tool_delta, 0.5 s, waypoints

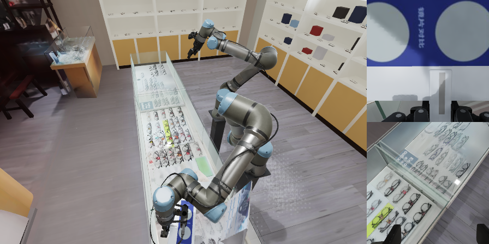R 67 611 1494, -38 88 28, 59 0 81, 88. L -74 916 284, 0 100 0, -10 0 -100, 24. Camera 1023, 0 67 74, 100 0 0

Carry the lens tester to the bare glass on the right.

R500500500 L485440420500500500476
